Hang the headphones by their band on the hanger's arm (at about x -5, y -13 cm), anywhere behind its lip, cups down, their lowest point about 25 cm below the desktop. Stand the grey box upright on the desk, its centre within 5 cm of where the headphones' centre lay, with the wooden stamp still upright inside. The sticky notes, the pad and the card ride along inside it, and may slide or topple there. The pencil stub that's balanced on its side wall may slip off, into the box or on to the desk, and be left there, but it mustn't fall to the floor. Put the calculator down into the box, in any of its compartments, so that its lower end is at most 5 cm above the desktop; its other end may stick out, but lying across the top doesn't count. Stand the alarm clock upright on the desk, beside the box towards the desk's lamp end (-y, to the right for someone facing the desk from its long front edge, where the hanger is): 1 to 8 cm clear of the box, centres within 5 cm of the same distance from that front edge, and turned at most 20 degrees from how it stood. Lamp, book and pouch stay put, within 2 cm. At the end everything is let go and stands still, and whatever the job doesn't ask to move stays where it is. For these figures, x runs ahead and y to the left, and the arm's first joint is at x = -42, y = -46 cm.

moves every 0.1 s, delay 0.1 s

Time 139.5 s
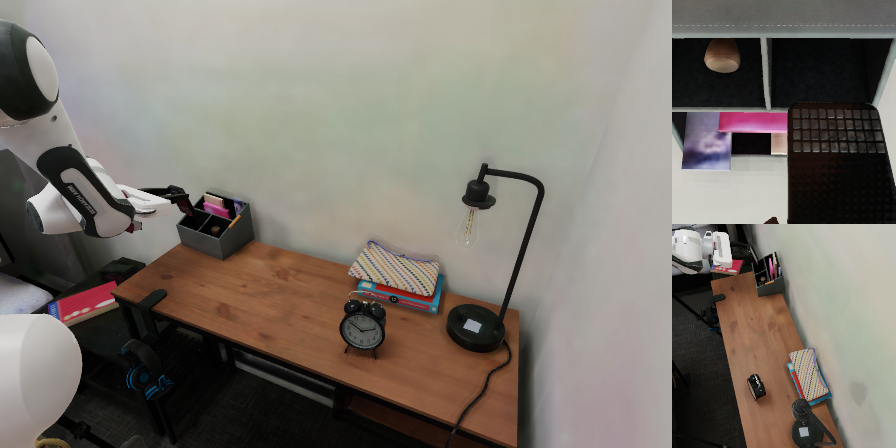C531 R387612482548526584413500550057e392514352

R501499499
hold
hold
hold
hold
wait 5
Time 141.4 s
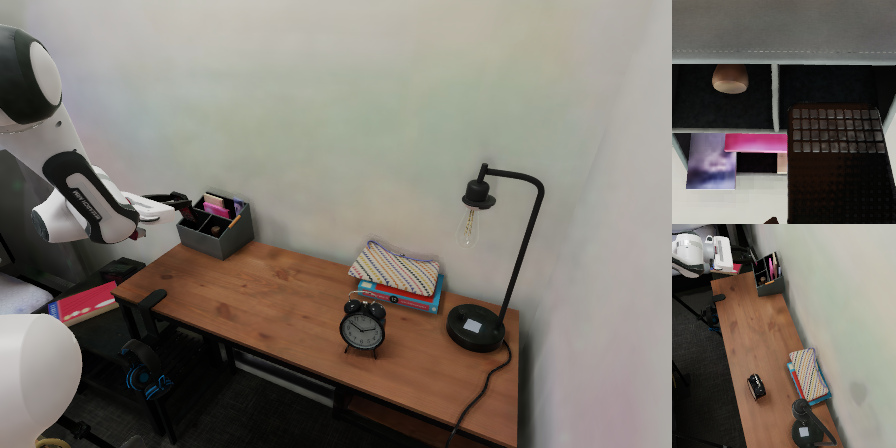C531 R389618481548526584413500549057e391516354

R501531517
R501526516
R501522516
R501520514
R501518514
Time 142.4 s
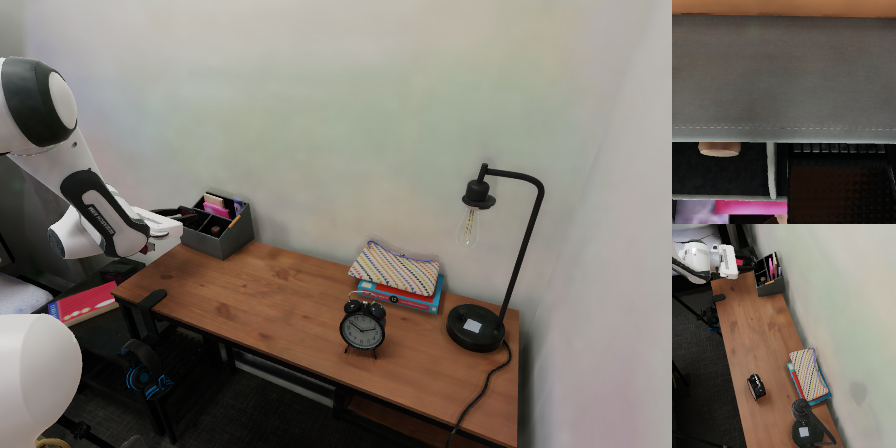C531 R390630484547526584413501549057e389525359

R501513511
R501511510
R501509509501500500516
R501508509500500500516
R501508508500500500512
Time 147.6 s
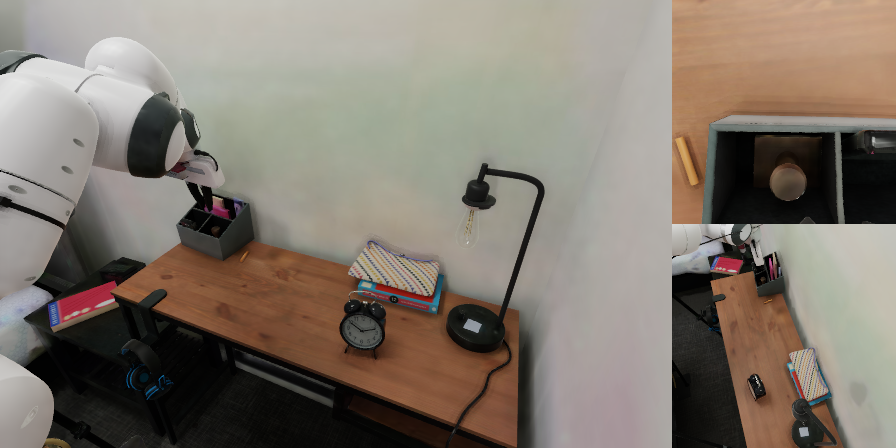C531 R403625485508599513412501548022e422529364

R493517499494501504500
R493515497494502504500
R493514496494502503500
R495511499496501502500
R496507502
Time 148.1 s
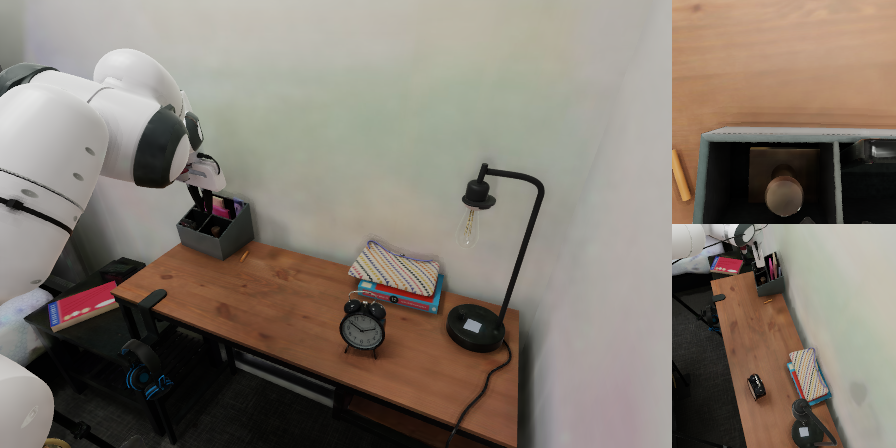C531 R402629485505600508412500548022e422533366

R498502503
R500498502
R502497501
R503497500
R503499499
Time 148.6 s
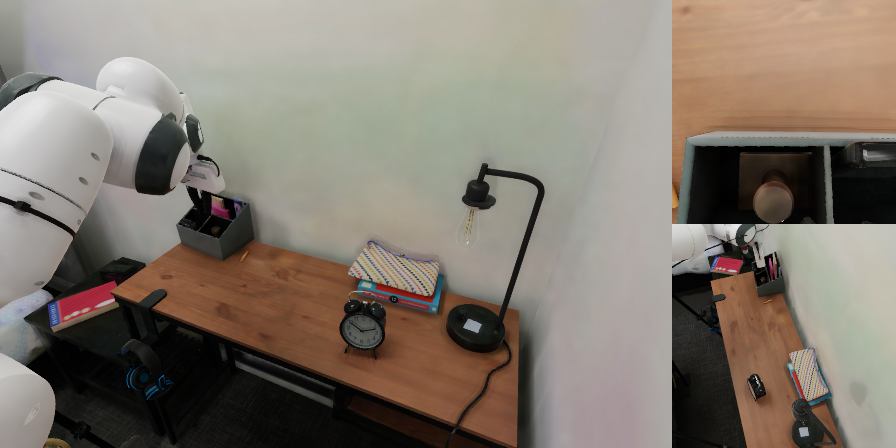C531 R401630486503600507413500549022e421536367

R502500498
R501500498
R501499498
R500499498
R500499498
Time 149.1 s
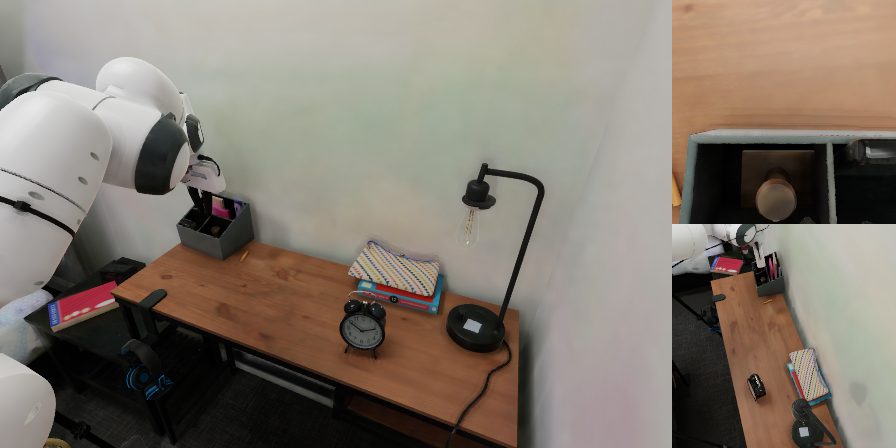C531 R402630486504600507413500549022e421536367

R501498498
R501498498
R501498498
R500499498
R500500498
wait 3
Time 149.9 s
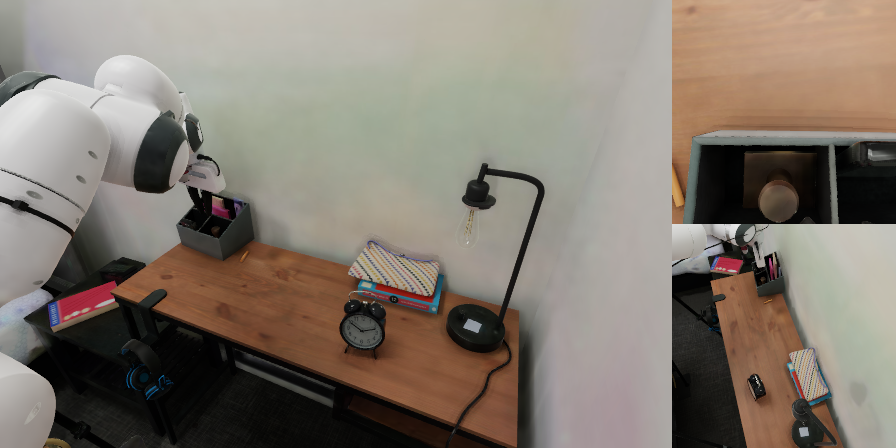C531 R402630485505600507413501548022e421535367

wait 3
R500509502
R500517503
R500523504
R499527505
R497527506
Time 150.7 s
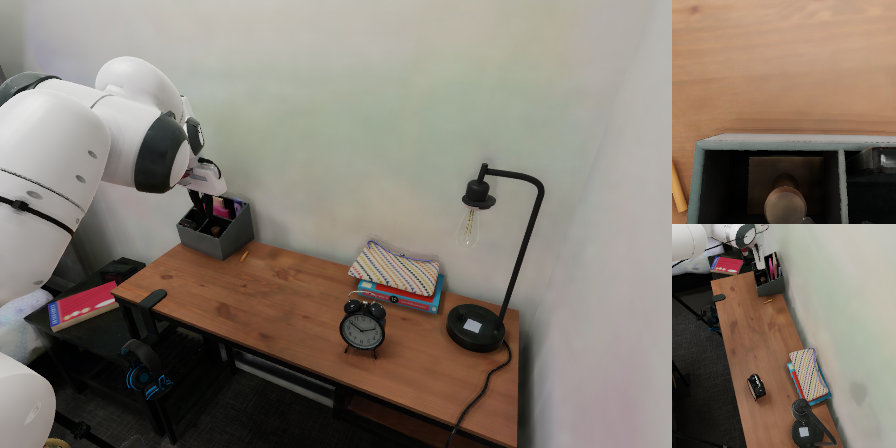C531 R403634484505600506413501548022e421536367

R497525506
R497518507
R497512507
R497507508502500500490
R497505508502500500490
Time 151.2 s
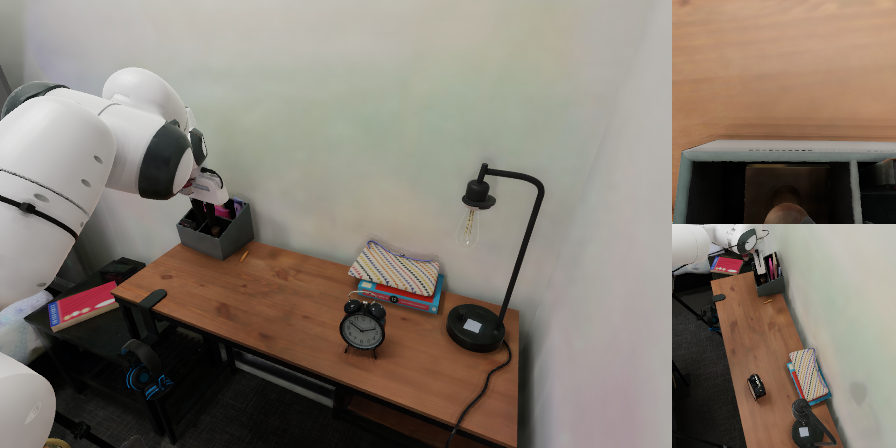C531 R402639484504600506413501549020e421538368

R497505507501500500495
R498505507
R498505507
R499504507
R500503506501500500495
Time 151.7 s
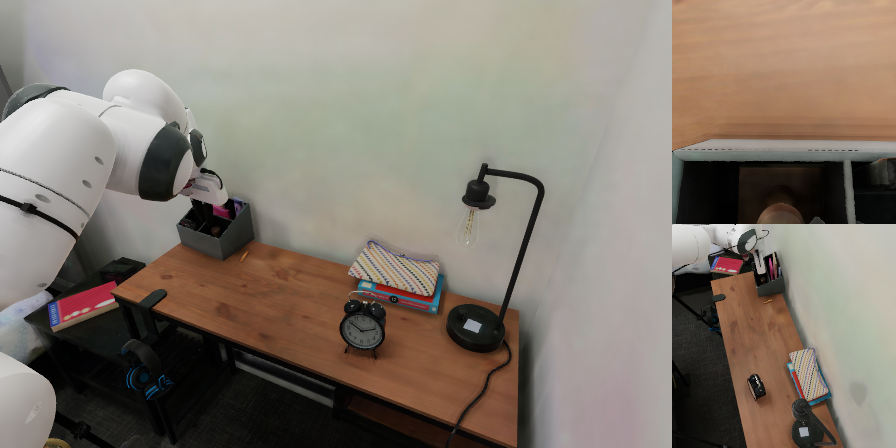C531 R402639485503600506413500548013e421539368

R501501504501500499495
R502500502
hold
hold
hold
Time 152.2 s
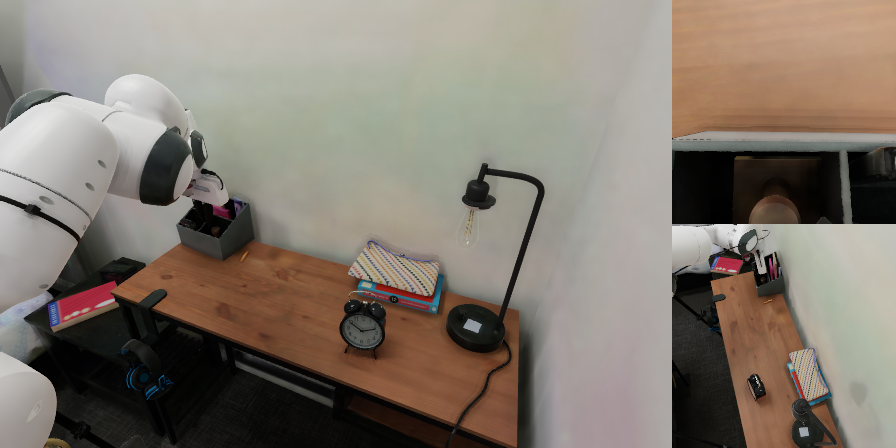C531 R402640486504600507412500548007e421541369

R500499499500501500493
R499499499500501500494
hold
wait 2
R498492497
R497485495
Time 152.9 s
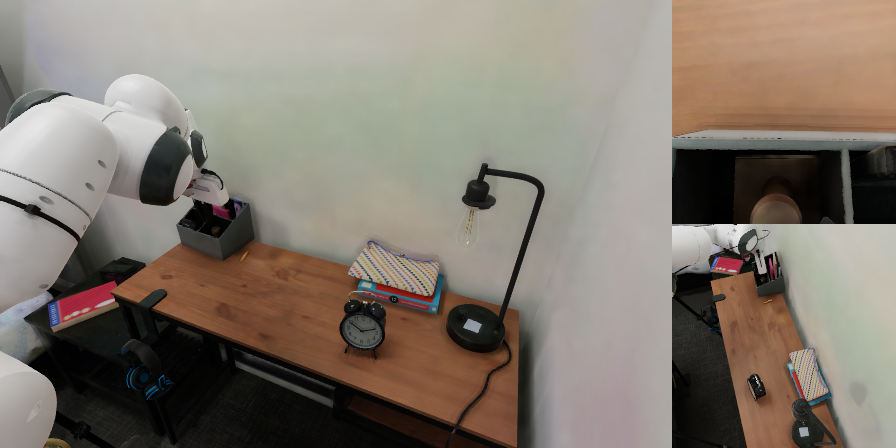C531 R402640486504600507413500548004e421541369

R497479493
R496472491
R498472491
R500474491
R502477492
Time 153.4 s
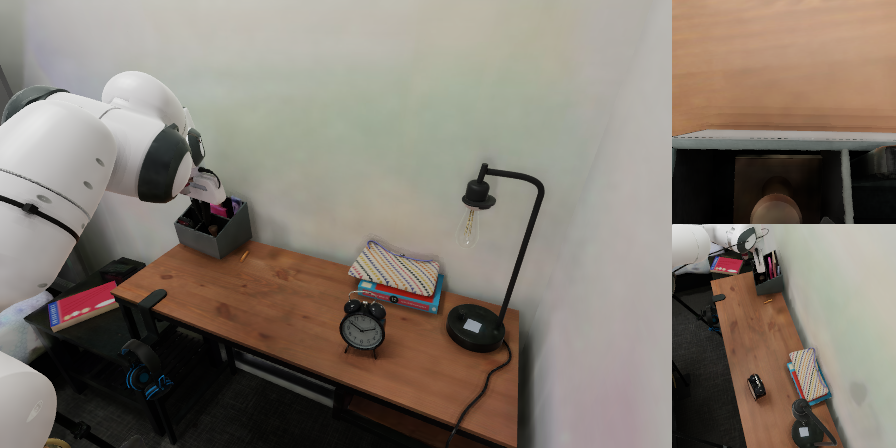C531 R400638486504600508413500549004e421539368

R502481492
R503483492
R503484492
R503485493
R502488494
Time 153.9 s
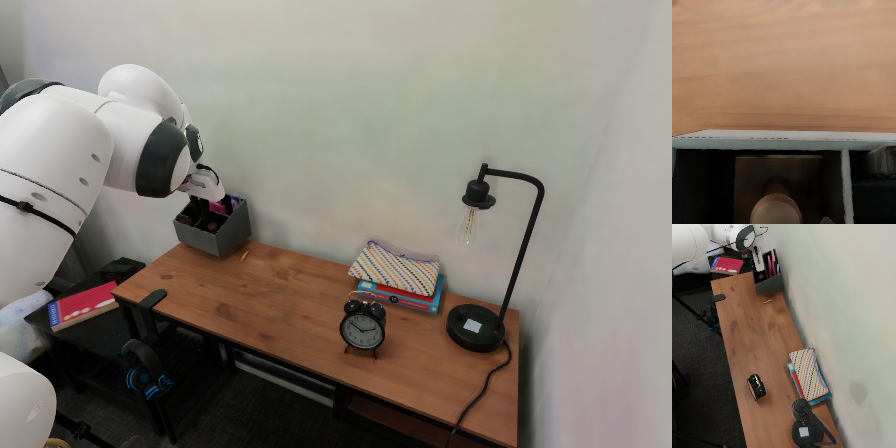C531 R401635485505600508413500549004e421537367

R500493495
R499498496
R498502498
R498503500
R499503502
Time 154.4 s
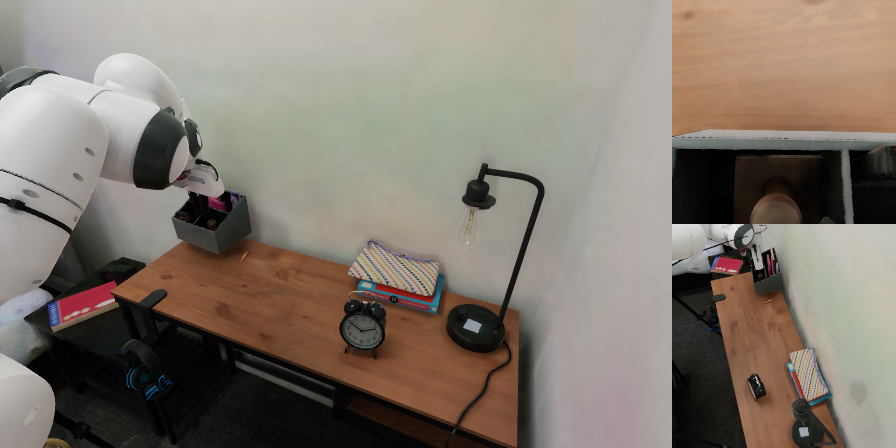C531 R401632483505600507413501549004e422534366

R500501503
R500501503
R500501504
R509501492
R519501480500499501497
R518501480
R523498472
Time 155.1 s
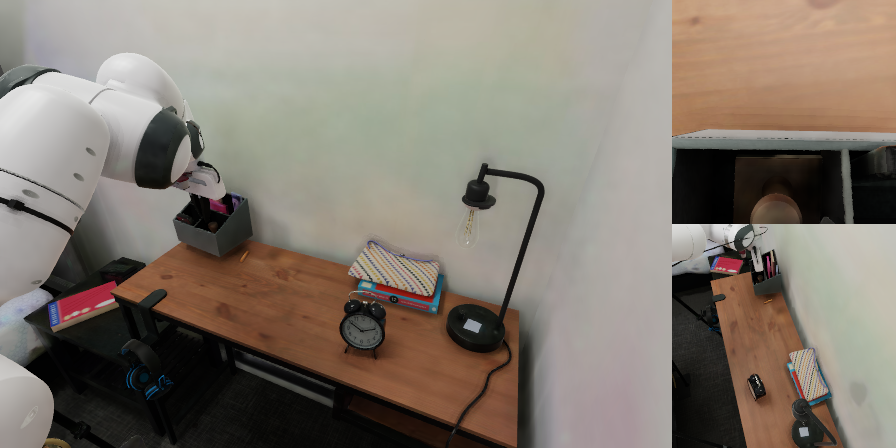C531 R404634480504600505413501550004e424532365

R524496467502497500497
R526495461502496500497
R521494465502496500497
R522494463502496500497
R523494462503497500497
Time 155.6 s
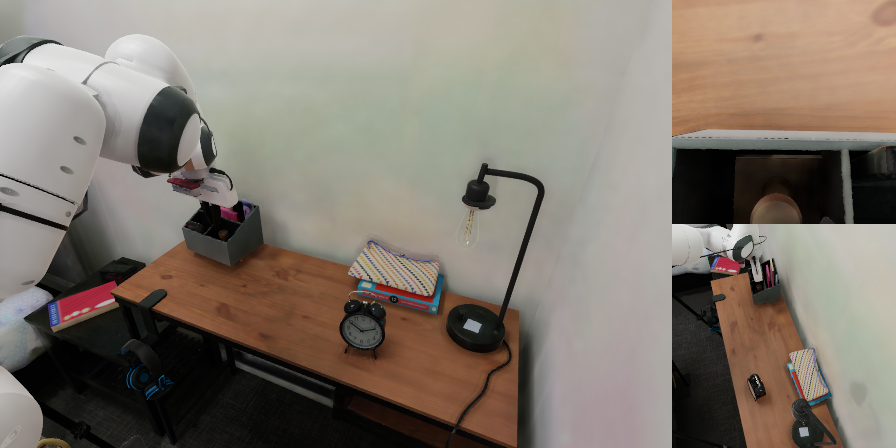C531 R413634471504600505413501549004e430524359

R525494459503497500497
R520494465502497500497
R521494464502496500497
R521493463503496500497
R524493461503496500497
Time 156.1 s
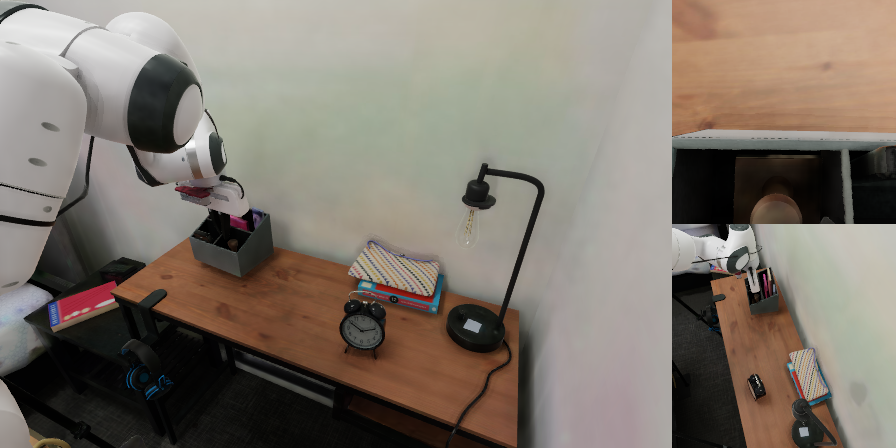C531 R423635459504600504412501548004e434516352

R520493468503497500497
R521492467503497500497
R522492466504497500497
R524492463504496500497
R519492469503497500497
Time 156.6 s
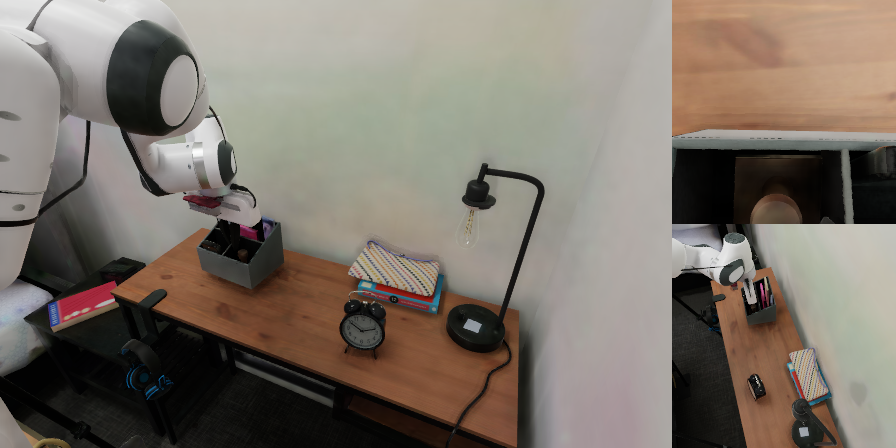C531 R433635445504600504412501547004e437508343

R521491468503497500497
R521491468504497500497
R524491465504496500497
R520491471504497500497
R521491470504497499497
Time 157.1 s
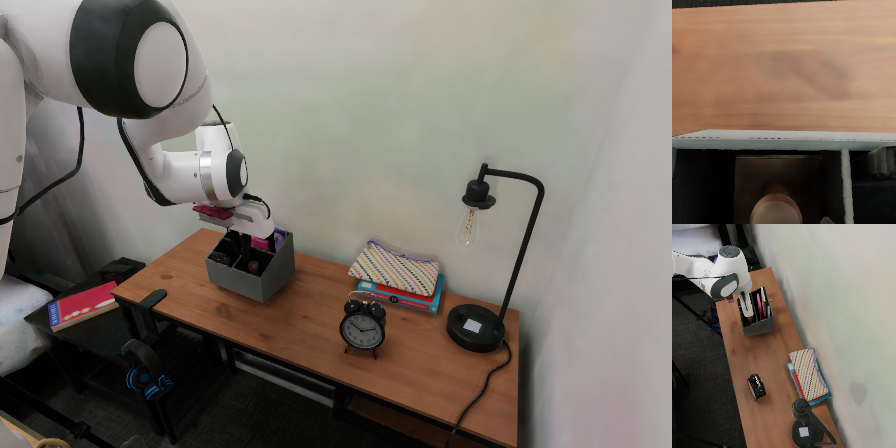C531 R442635433503600504411501546004e439503335

R522490470504497499497
R524490467504496499497
R520490473504497499497
R521490472504497499497
R522490471504497499497
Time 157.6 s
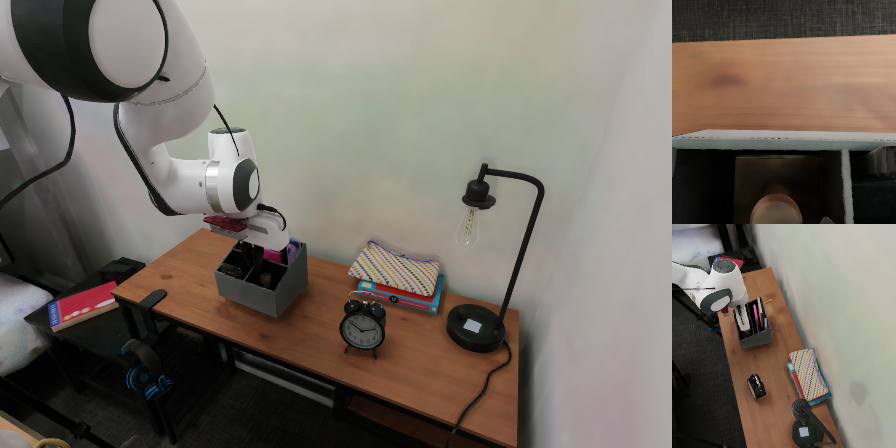C531 R451635422503600504411501545004e439498329

R525490468504496499497
R521490474504497498497
R523491473504497498497
R522491473504497498497
R522491474505496498497
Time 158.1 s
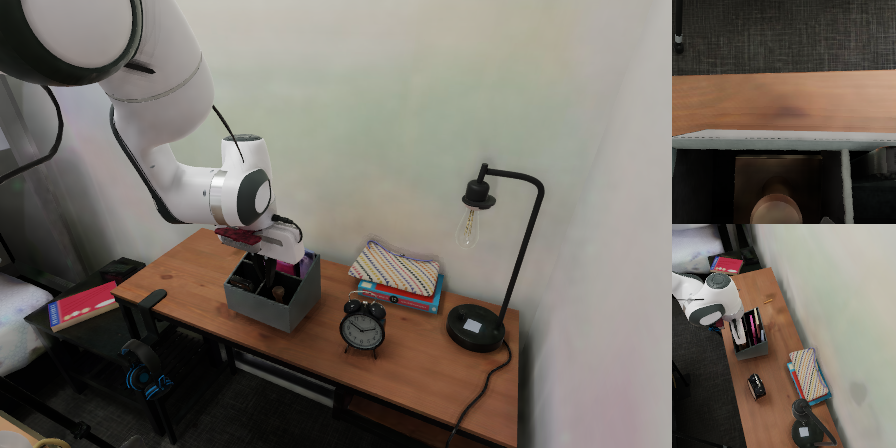C531 R459635410502600503410500544004e438495322

R522491476505497498497
R515490485504497498497
R511495491504497497497
R508499496504497497497
R507502497504497498497
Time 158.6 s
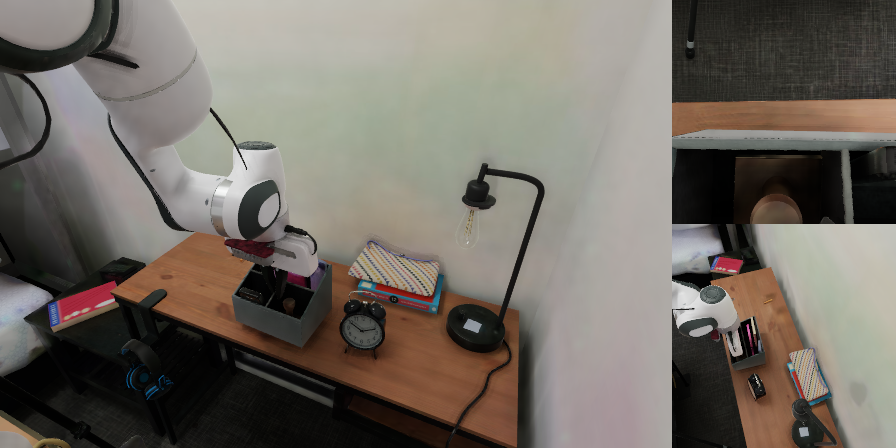C531 R466635401501600504410499543004e436493318

R508503497504497498497
R510503498504497497497
R509502501504497497497
R508503504504497497497
R506505506504497497497
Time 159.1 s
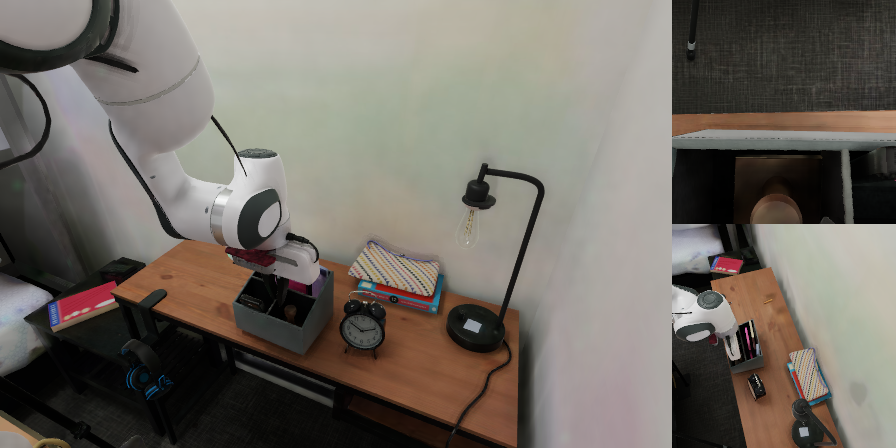C531 R467637398501600504410499543004e437493318

R505507508504497498497
R504507508503498498497
R504505509503498498497
R503502510504498498497
R503501511504499498497
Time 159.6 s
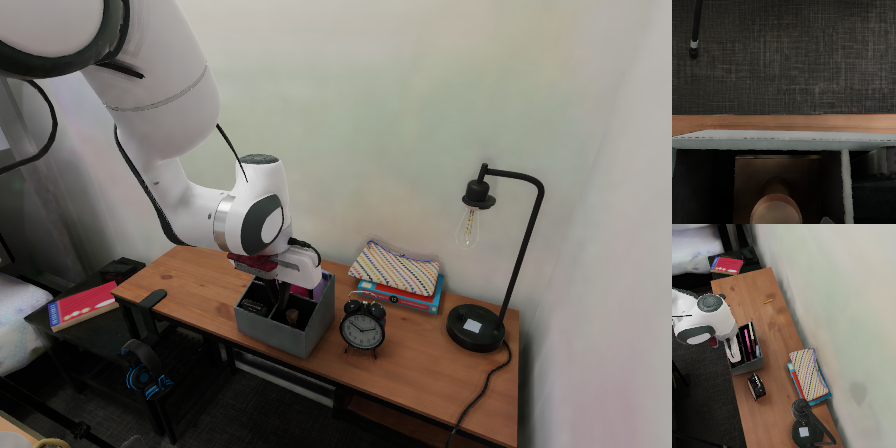C531 R467639397501600504409499542004e438494318

R503501510503499498497
R502501510503499498517
R502500509503499498517
R501500507502500499511
R499502501
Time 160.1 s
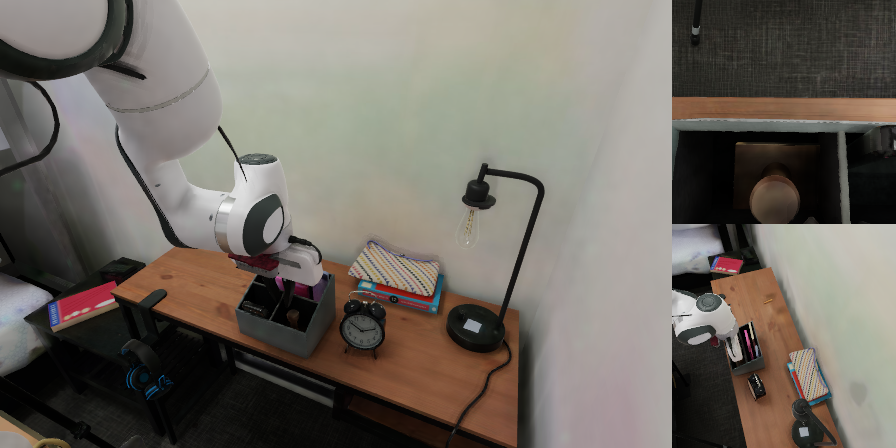C531 R469638400504600508409500541019e439494319

R498504499
R499504498
R499503498
R499503499
R499502499
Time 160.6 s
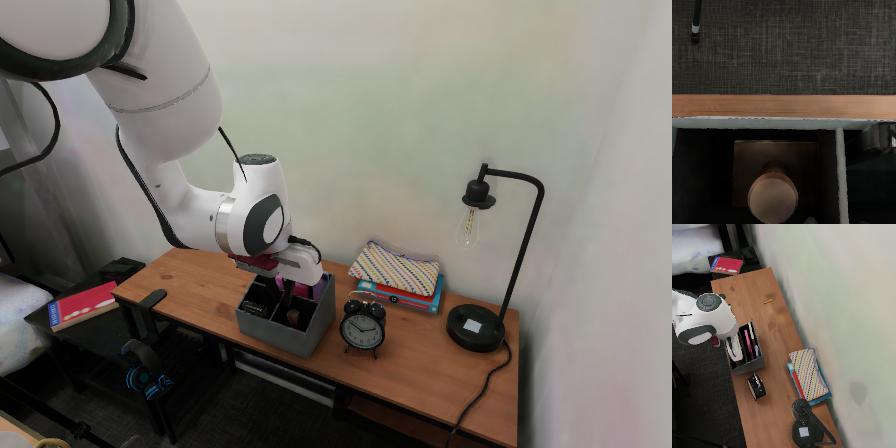C531 R468639400504600508409500541019e439494319

hold
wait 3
R500486499
R500472499
R499451496500500500512
R498434491499499500511
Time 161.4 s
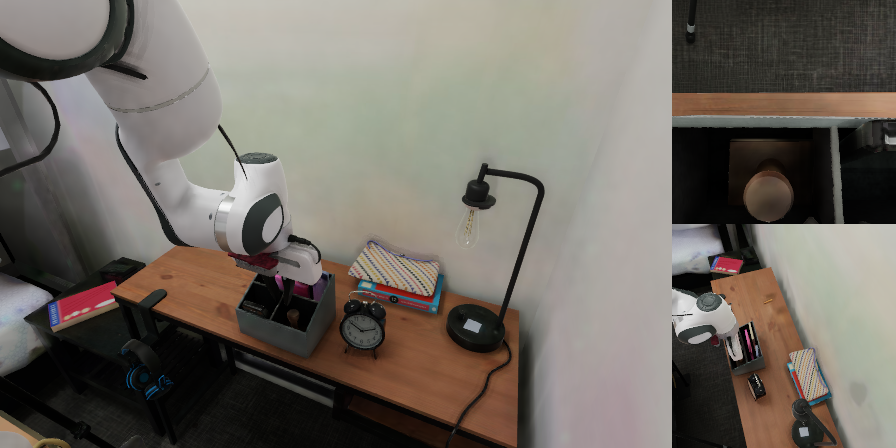C531 R468637401502600509409498542022e437493318

R497422485498498498535
R495417480497497498531
R492426477497497498536
R491435477497498499521
R490458482498498500509
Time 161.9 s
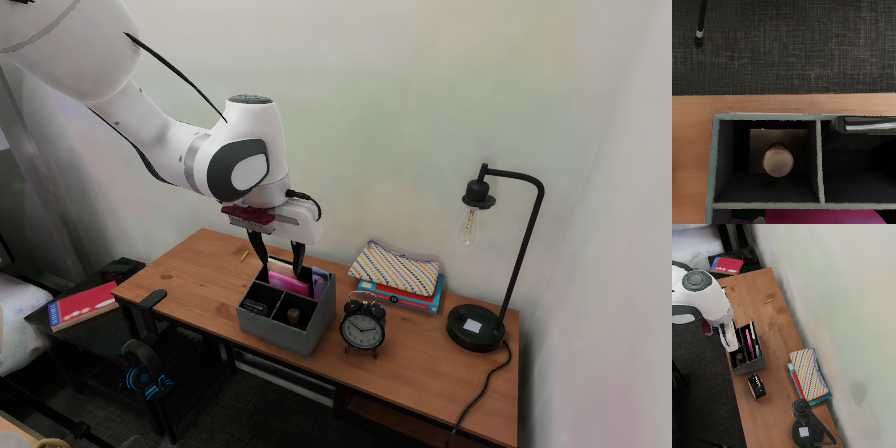C531 R469610399504600509409500542078e416486308

R490477486498498501500
R490492489499498502500
R490500490498498503500
R491501490498498504500
R491500491499498504500
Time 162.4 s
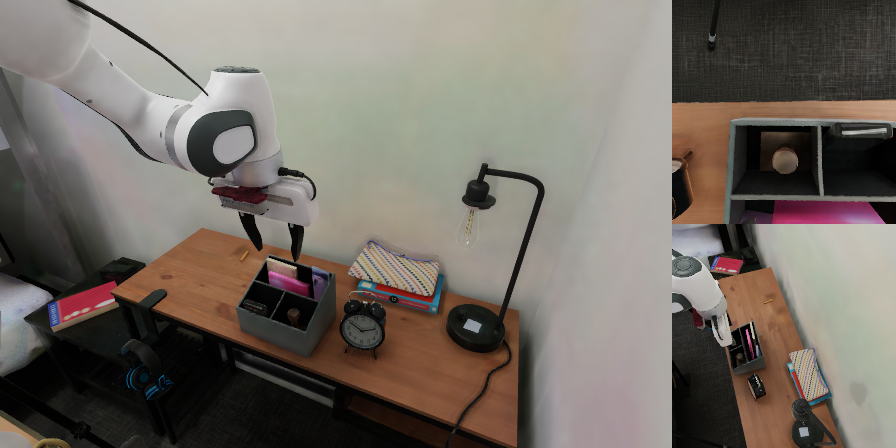C531 R468604398506599508409502542079e408485304

R493499493499498503500
R495498495
R497498497
R498498499
hold
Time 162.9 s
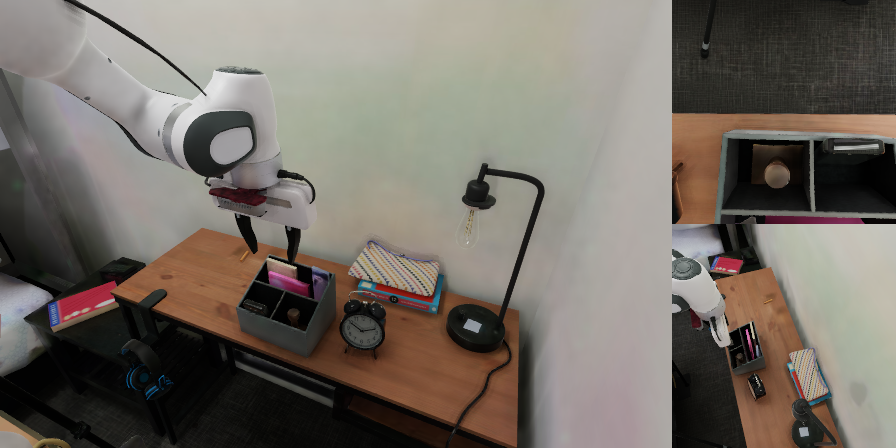C531 R466604396503600507409500541079e407485304

hold
hold
hold
hold
hold
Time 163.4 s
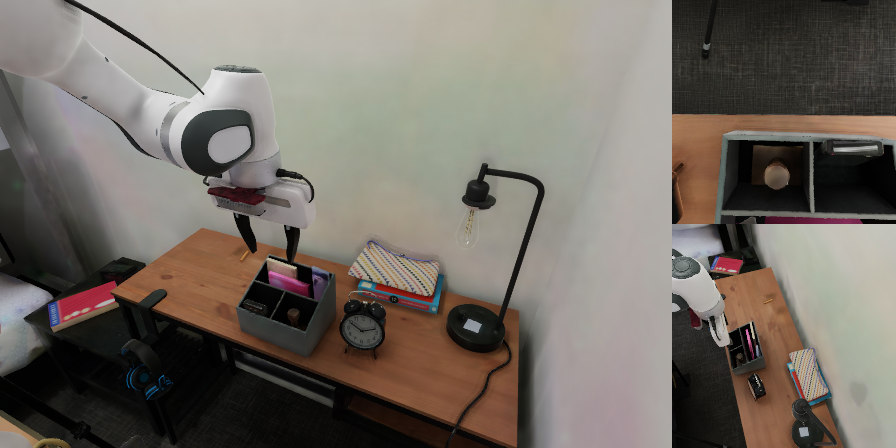C531 R466604396503600507409500541079e406485303

hold
hold
hold
hold
hold
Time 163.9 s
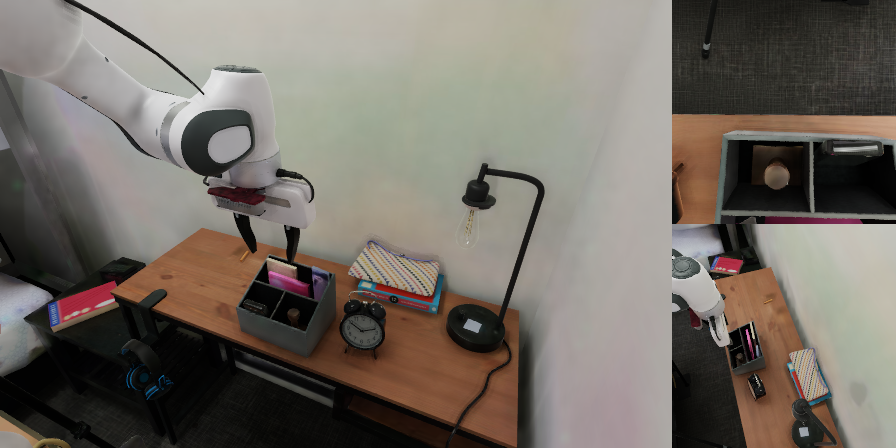C531 R466604396503600507409500541079e406485303

hold
hold
hold
hold
hold
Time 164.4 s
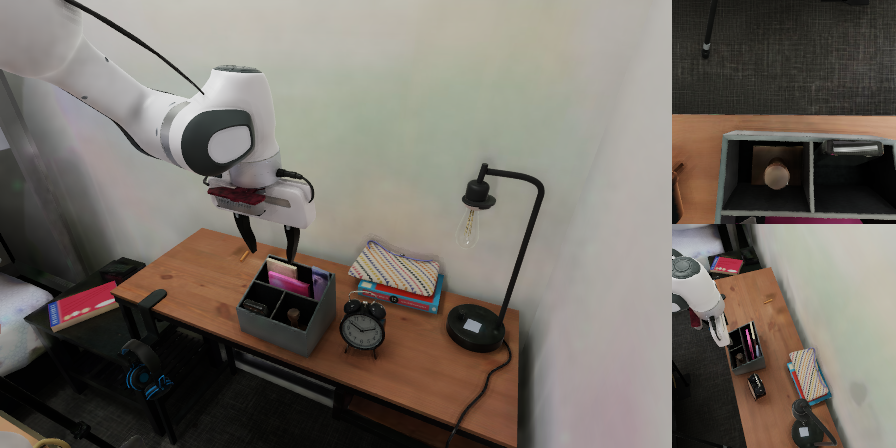C531 R466604396503600507409500541079e406485303

done
